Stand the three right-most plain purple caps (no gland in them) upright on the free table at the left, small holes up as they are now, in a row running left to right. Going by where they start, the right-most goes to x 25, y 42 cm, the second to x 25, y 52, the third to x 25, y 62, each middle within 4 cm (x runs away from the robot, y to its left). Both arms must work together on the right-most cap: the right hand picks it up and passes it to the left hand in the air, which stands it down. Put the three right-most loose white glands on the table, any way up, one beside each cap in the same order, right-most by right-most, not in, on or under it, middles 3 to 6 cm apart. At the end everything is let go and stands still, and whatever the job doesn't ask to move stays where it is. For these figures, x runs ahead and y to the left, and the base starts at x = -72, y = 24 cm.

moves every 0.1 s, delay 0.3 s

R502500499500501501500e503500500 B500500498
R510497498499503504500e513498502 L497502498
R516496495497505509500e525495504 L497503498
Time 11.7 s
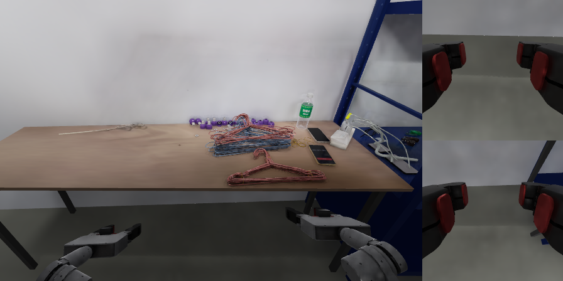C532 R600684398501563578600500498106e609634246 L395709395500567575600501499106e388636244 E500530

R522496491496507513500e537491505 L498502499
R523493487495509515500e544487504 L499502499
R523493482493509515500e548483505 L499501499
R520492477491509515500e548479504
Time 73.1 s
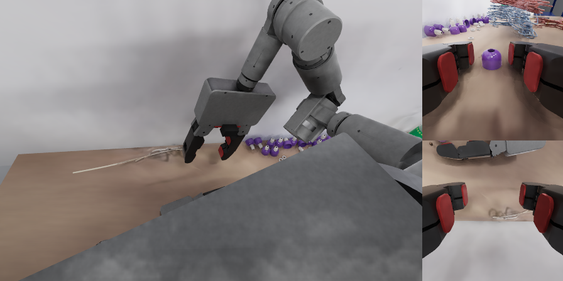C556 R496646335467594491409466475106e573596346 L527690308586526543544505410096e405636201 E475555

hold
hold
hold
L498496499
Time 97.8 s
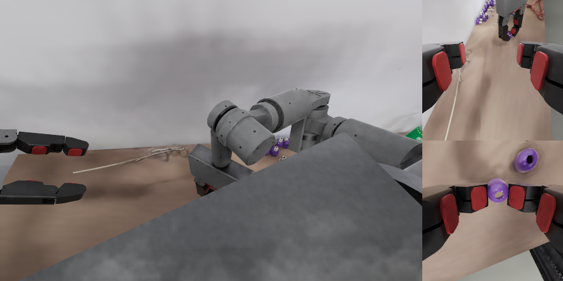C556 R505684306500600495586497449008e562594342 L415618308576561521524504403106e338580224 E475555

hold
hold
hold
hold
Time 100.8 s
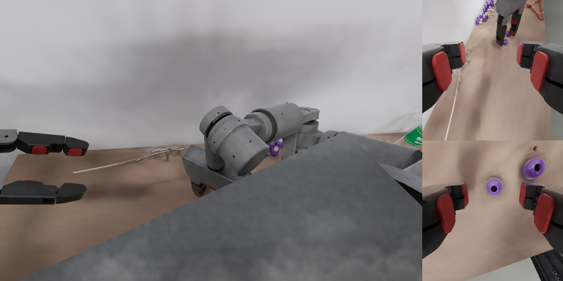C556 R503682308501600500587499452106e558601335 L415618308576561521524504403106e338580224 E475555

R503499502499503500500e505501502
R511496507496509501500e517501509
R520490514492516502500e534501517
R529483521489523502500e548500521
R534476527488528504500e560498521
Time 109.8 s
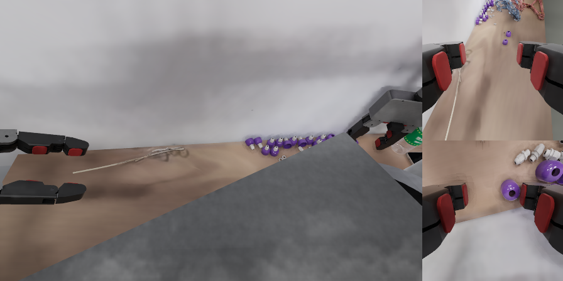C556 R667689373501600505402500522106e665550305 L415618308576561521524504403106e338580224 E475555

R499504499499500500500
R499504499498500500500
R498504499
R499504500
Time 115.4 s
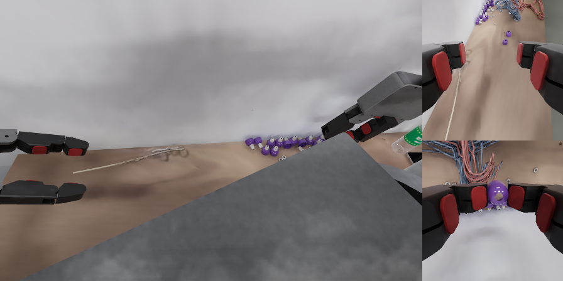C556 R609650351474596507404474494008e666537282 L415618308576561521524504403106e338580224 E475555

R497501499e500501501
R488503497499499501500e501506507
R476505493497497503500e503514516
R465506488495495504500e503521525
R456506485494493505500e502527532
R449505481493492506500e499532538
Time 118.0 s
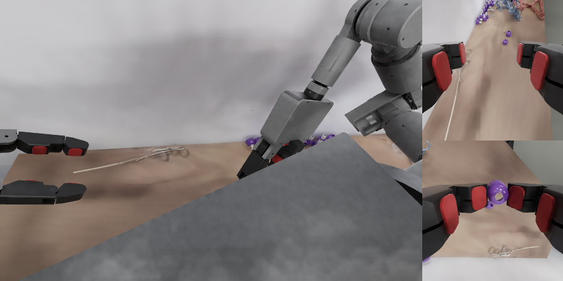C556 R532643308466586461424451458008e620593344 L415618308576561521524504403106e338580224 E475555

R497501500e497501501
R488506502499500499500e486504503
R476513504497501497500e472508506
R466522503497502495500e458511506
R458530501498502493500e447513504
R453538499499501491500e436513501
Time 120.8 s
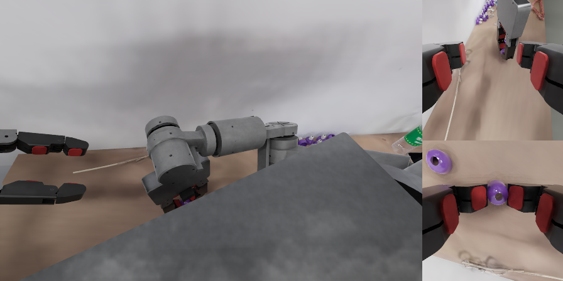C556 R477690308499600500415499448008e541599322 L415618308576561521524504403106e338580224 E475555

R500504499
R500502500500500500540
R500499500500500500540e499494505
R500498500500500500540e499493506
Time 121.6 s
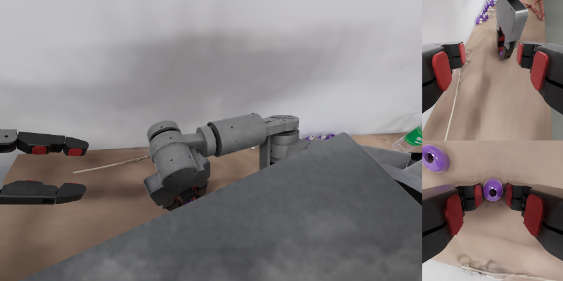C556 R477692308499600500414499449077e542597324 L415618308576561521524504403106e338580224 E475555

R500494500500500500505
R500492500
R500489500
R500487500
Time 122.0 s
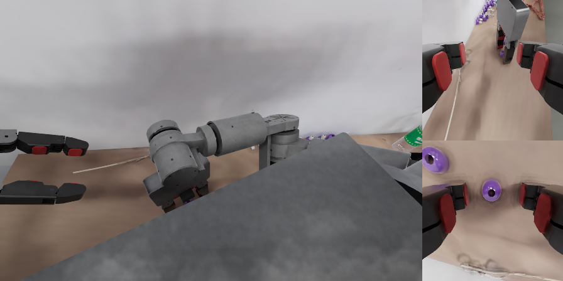C556 R478691309500600500414500448106e542597325 L415618308576561521524504403106e338580224 E475555

R500487499
R500487500
R500486500e497490504
R500492500
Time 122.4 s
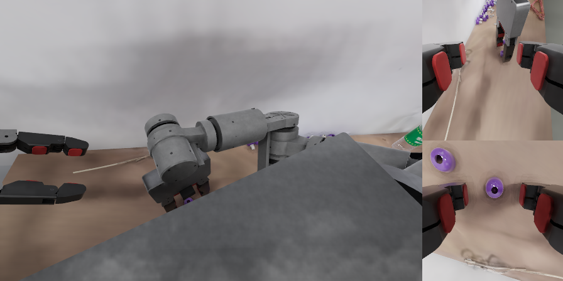C556 R478686309500600500414500449106e541595326 L415618308576561521524504403106e338580224 E475555

R500497499
R500500499
hold
R502500501499499500500e502500502
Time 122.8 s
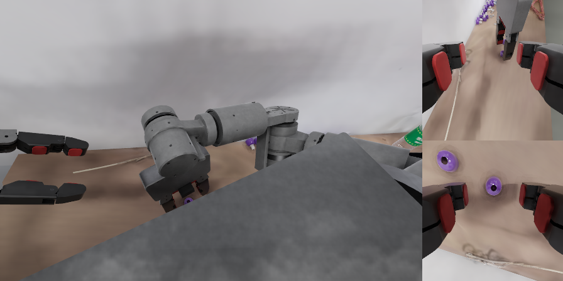C556 R478682309500600500414500449106e541592327 L415618308576561521524504403106e338580224 E475555

R510499504497498499500e509501509
R521498507494496499500e519503516
R531496510492494500500e530506524
R538493514491493501500e541506528
R545489517490491503500e550505530
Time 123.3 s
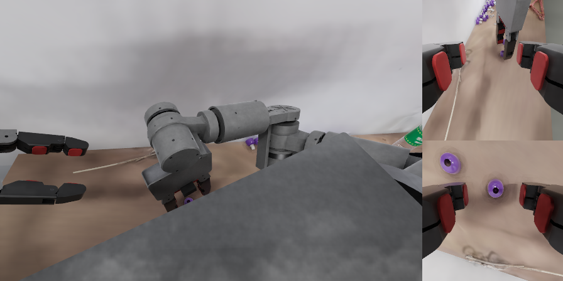C556 R480682309500600497415498447106e543593329 L415618308576561521524504403106e338580224 E475555

R550483519490490505500e559504530
R555479521491489506500e564501526
R558476521493488507500e569498521
R561473521496487509500e572495516
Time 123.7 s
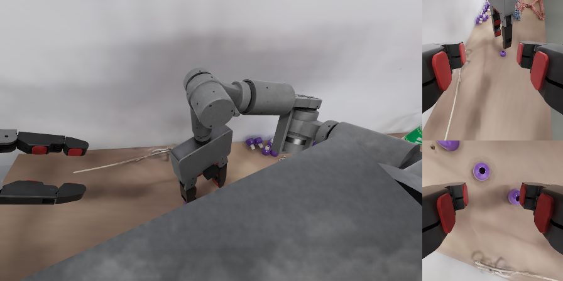C556 R499677317498598482424486436106e564595341 L415618308576561521524504403106e338580224 E475555

R563472520499487509500e574493509
R563473517501487508500e571490502
R561475513503487507500e566488497
R557478510505488506500e560487492
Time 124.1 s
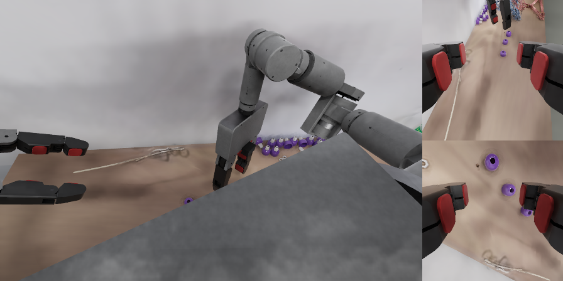C556 R524666325490596474440473425106e592593348 L415618308576561521524504403106e338580224 E475555

R551482507505489505500e552488489
R542486504505491503500e542489489
R532490501504493502500e530491491
R519494500502496501500e517494494
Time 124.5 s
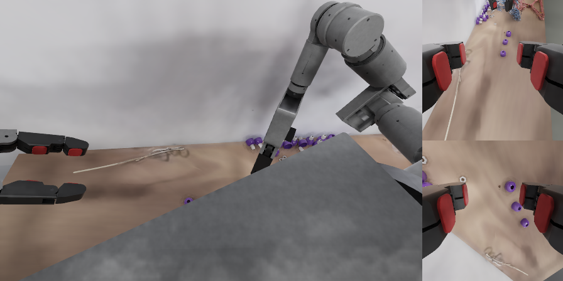C556 R547657330486596477457473414106e616589347 L415618308576561521524504403106e338580224 E475555

R507498500e506497498
hold
hold
hold
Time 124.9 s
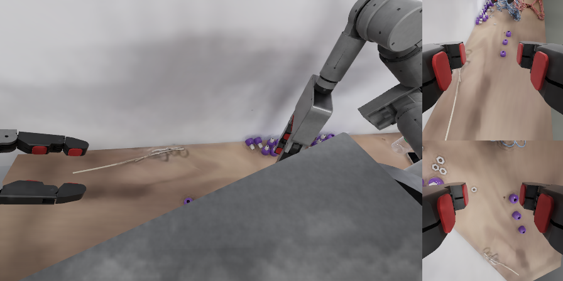C556 R557654330486597480463476410106e626586344 L415618308576561521524504403106e338580224 E475555

hold
R502500501e502499500
R508502505500502499500e510496496
R515504509500505499500e520492491
R524505515499508499500e531487484
R533506519499510498500e538483478
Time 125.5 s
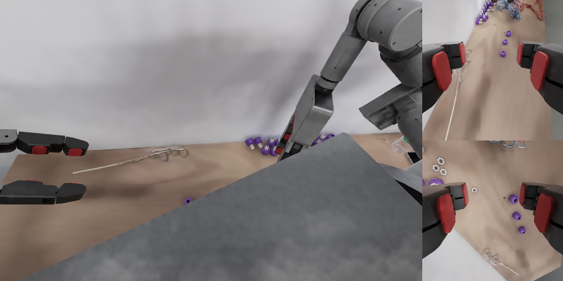C556 R557654331485597480463476410106e629585343 L415618308576561521524504403106e338580224 E475555

R541507523500513498500e542478472
R549506527501514498500e545474465
R558505529502515498500e544470459
R565503531504516497500e541467453
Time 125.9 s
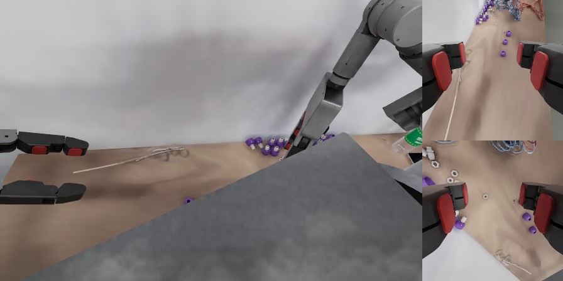C556 R570657338485597482451476416106e643578334 L415618308576561521524504403106e338580224 E475555

R573500530505517496500e536464450
R578496528506516495500e530463448
R582492525508515495500e523462447
R582488521508515495500e517464447
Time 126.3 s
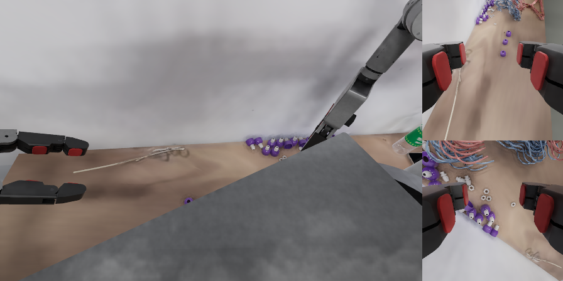C556 R596658351485598490433483428106e659566316 L415618308576561521524504403106e338580224 E475555

R580486516508513494500e510466452
R574485509507511493500e505470459
R562484506506509494500e501476466
R547487503504507495500e500482475
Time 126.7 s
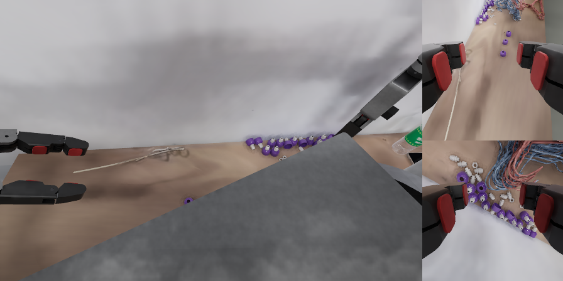C556 R629654360492600503419495442106e667552296 L415618308576561521524504403106e338580224 E475555

R527492501503504497500e499490485
R510497500e500496493
R502499500
hold
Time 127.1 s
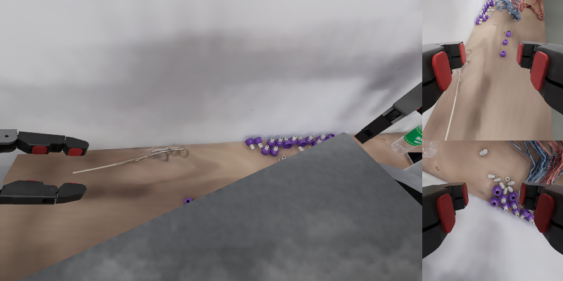C556 R650649361500599510413505451106e668544285 L415618308576561521524504403106e338580224 E475555

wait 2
R500505499499499500500e500499503
R500518498497495501500e499496506
R502533497496492502500e498491510
R508546493495490502500e496488513
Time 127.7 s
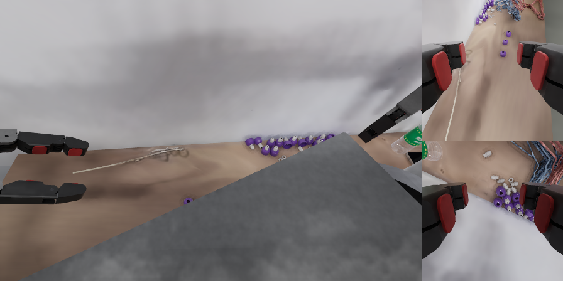C556 R650649362500599511413505451106e667542285 L415618308576561521524504403106e338580224 E475555

R517553489495489501500e496488516
R526553485495490499500e495490517
R532547483496491498500e496492516
R532537484497493497500e496494512
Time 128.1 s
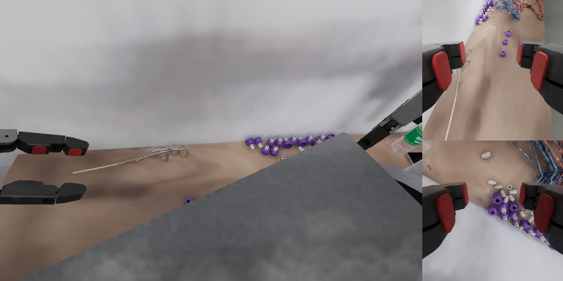C556 R653667359497600504421500438106e666539289 L415618308576561521524504403106e338580224 E475555

R523523489499496497500e498497507
R509509496e499498502
R502502499
hold
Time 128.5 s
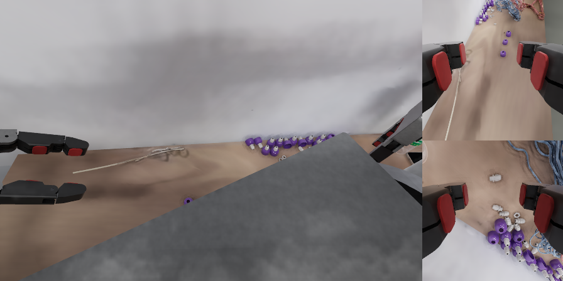C556 R665683352500600499427499431106e665536294 L415618308576561521524504403106e338580224 E475555

hold
hold
hold
R501503500
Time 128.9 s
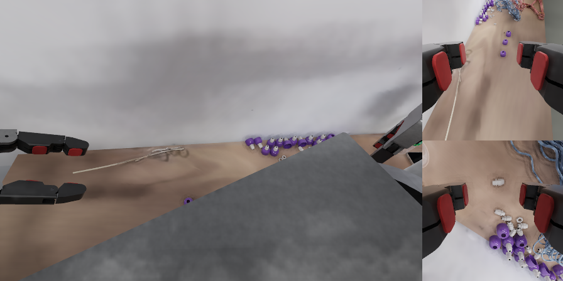C556 R665683354500600500428500431106e665536295 L415618308576561521524504403106e338580224 E475555

R501506499
R501507498500501500500
R501504499
R501503500
R501504499
R501505499500501501500
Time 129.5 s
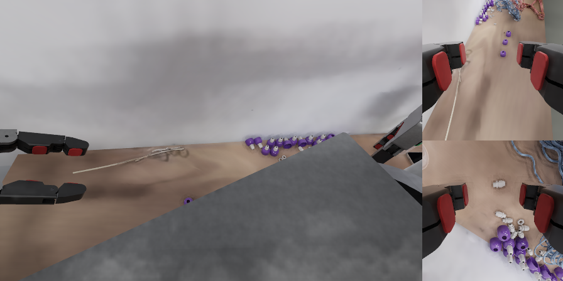C556 R666684353501600500428501431106e665536295 L415618308576561521524504403106e338580224 E475555

R501505499
R500504499
R501503500
R501503500500501499500
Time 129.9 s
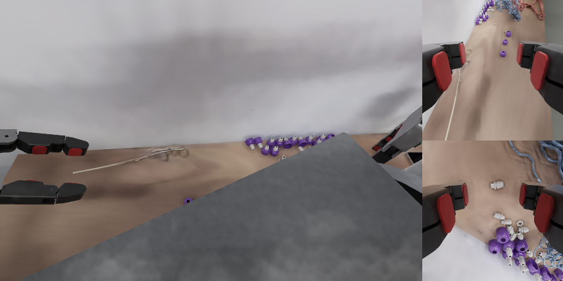C556 R666687352499600499427499432106e665537296 L415618308576561521524504403106e338580224 E475555

R501504499
R501504499
R501504499500501500500
R500503499
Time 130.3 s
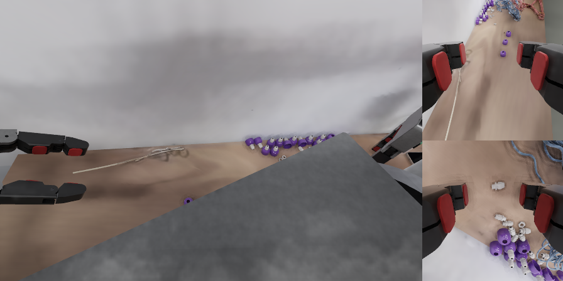C556 R667688353501600500426501433106e665537296 L415618308576561521524504403106e338580224 E475555

R500503500
R500504500
R500503500
R500502500
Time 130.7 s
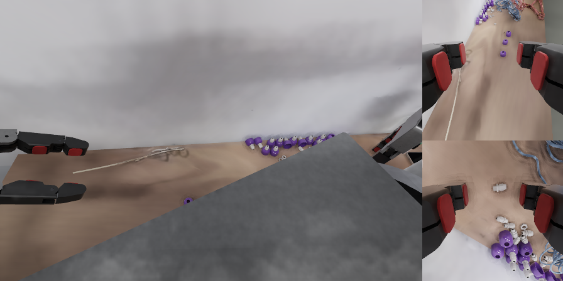C556 R667689352500600500426500433106e665538297 L415618308576561521524504403106e338580224 E475555

R500502500
hold
hold
hold
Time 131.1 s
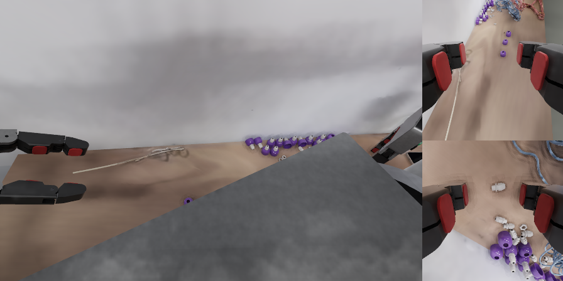C556 R666690352500600500426500433106e665538297 L415618308576561521524504403106e338580224 E475555

hold
R500501499500499500495
R499501498500498500495
R498501497500498500495
R498501497500497500495
R498502497500498500495
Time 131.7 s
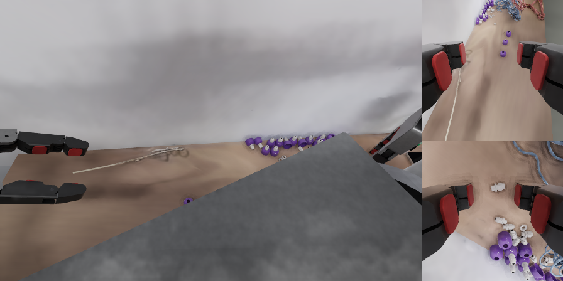C556 R666691352500600500426500433106e665538297 L415618308576561521524504403106e338580224 E475555

R499501497500498500495
R499502497500499500495
R499503498500500500495
R499504499500500500495
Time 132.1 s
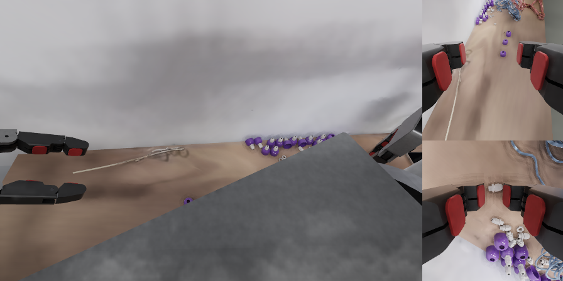C556 R665691351500600500428500430087e665538297 L415618308576561521524504403106e338580224 E475555

R500504500500500500495
R500503500500500500495
R500501500500500500495
R499502500500500501495
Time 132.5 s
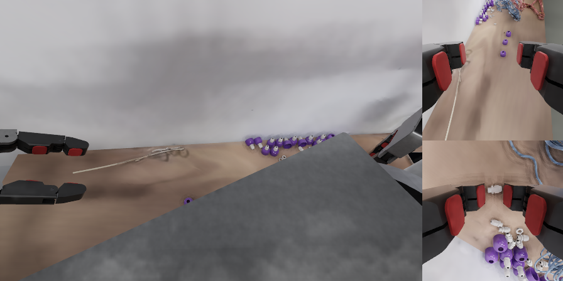C556 R665692350500600500428500430040e665538297 L415618308576561521524504403106e338580224 E475555

R500502500500499500495
R500502500500499500495
R500501500500500500495
R499501500500500500495
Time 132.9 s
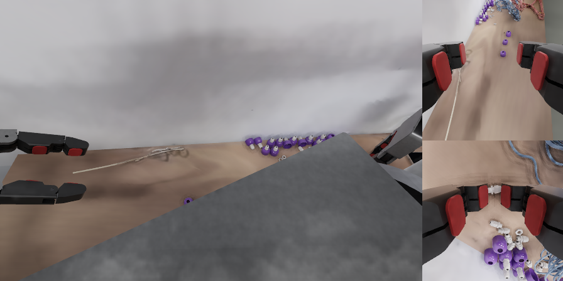C556 R665693350500600500429500430029e665538297 L415618308576561521524504403106e338580224 E475555

R500501500
hold
hold
R500499500500500500507
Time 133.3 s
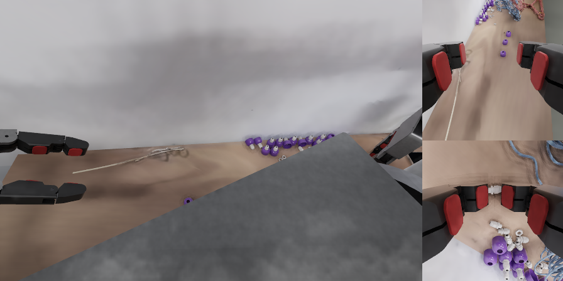C556 R665694350500600500429500430011e665538298 L415618308576561521524504403106e338580224 E475555

R500498500
R500495499
R500493500
R501490500
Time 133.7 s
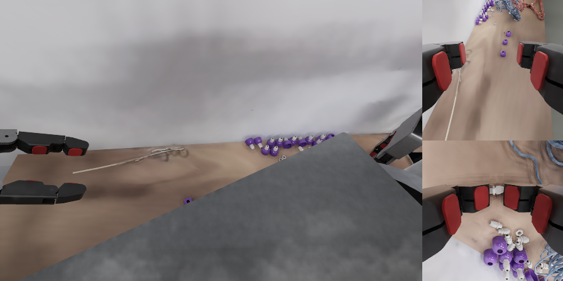C556 R665694350500600500429500430004e665538297 L415618308576561521524504403106e338580224 E475555

R500488500
R500486500
R500486500
R500486500
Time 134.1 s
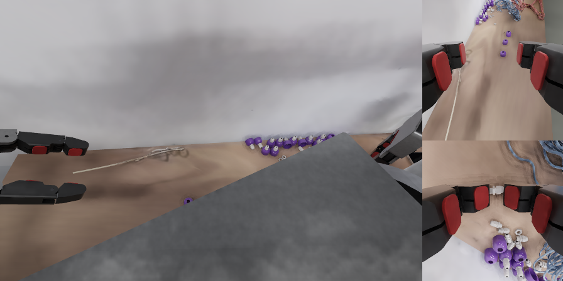C556 R666690349500600499429500430004e664537296 L415618308576561521524504403106e338580224 E475555

R500486500
R500492500
R500498500
hold
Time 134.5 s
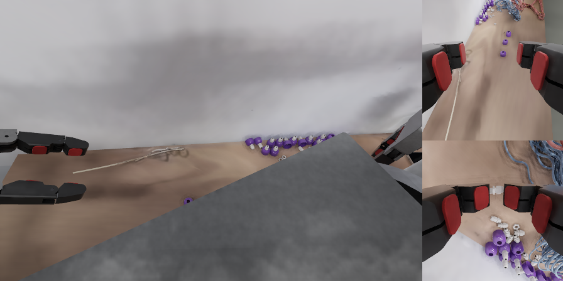C556 R666685349500600499429500430004e664535294 L415618308576561521524504403106e338580224 E475555

hold
R487491506501501502500e501501498
R455470519503503508500e502501491
R423444528505503514500e503503484
R412426525506501516500e504505479
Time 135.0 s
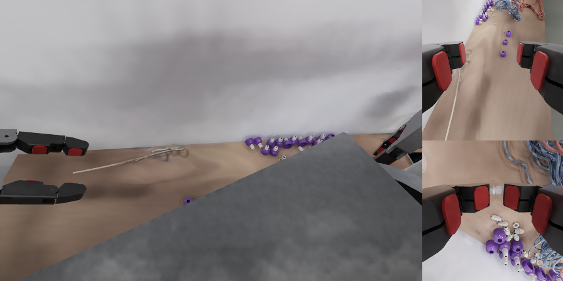C556 R665683350500600499429500430004e664534293 L415618308576561521524504403106e338580224 E475555

R425427512505499513500e504506480
R454450502503499508500e503505487
R482480499501499503500e501503495
R496497499
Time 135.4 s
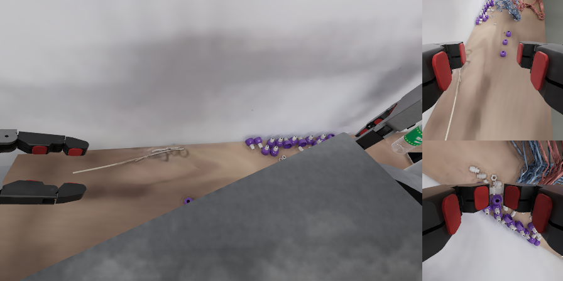C556 R635660359481598507428491432003e665535287 L415618308576561521524504403106e338580224 E475555

hold
hold
hold
R494501498499498501500e501502503
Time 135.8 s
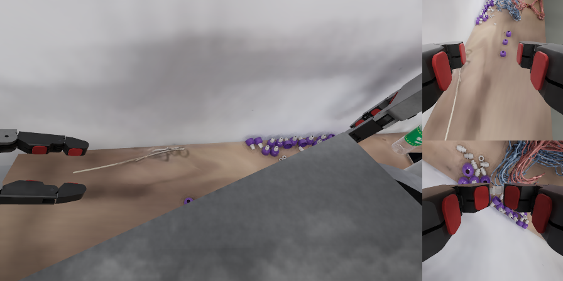C556 R627650360477597508429489431003e666537284 L415618308576561521524504403106e338580224 E475555

R476506491498493503500e502510510
R452512481496485505500e503519520
R432513471494477508500e503528531
R420512459493471510500e500536540
R414508449493466512500e495542545
R416502440494461512500e489546550
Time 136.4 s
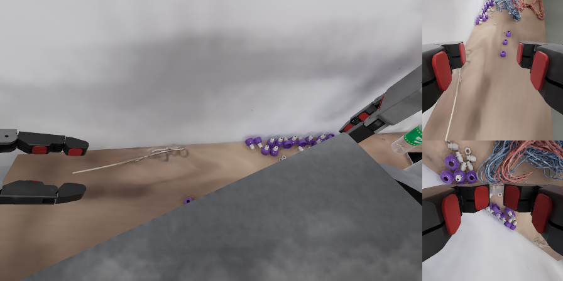C556 R610655352470595497444480419003e666544292 L415618308576561521524504403106e338580224 E475555

R423496434496458512500e482547552
R435491434498457513500e475546551
R447490434499458513500e468545548
R461489440500460512500e463541544
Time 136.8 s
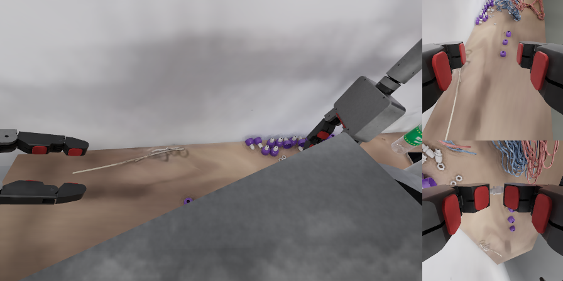C556 R575656328463588470498467405003e662561310 L415618308576561521524504403106e338580224 E475555

R472489448502463511500e460535539
R481491458503467510500e461529533
R488493468504472508500e465522526
R493495478503480506500e472515519
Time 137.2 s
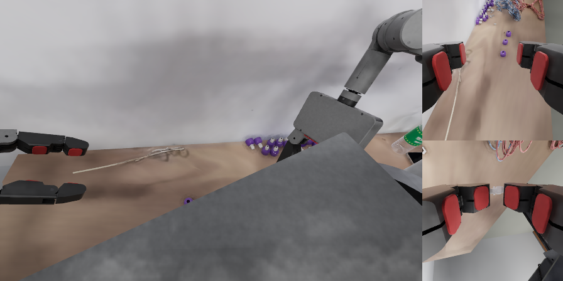C556 R558651303471582451555472422003e649577328 L415618308576561521524504403106e338580224 E475555

R496497488502488504500e483509510
R499499496501495501500e493503504
hold
hold
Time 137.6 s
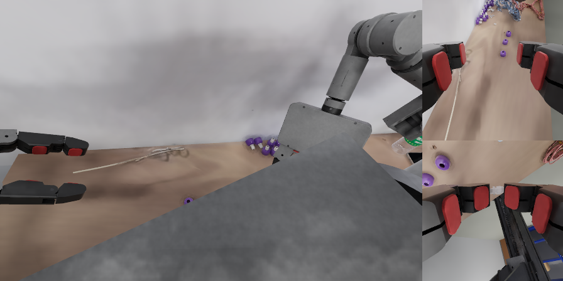C556 R554649293480582446579481442003e638585336 L415618308576561521524504403106e338580224 E475555

hold
hold
R499503500500499500500e497502501
R496513499501495499500e485507507
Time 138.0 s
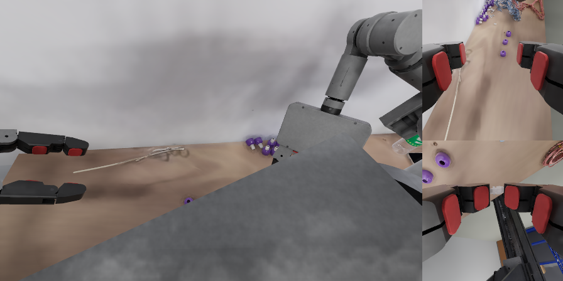C556 R554649293480582447579482442003e636586338 L415618308576561521524504403106e338580224 E475555

R491526499504490498500e468513515
R486536499506484497500e452518520
R481542500508480497500e438519520
R476544500511478498500e429519516
R471543501514476499500e424517510
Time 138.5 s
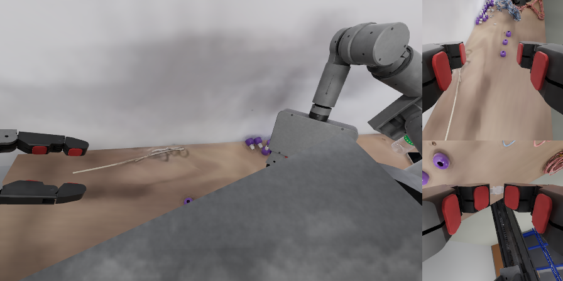C556 R551659292490585449586482453003e624590342 L415618309576561521524504403106e338580224 E475555

R466538502515475501500e422513504
R463531503515477502500e428509497
R464523503514480503500e438505493
R470515502511484503500e453502491
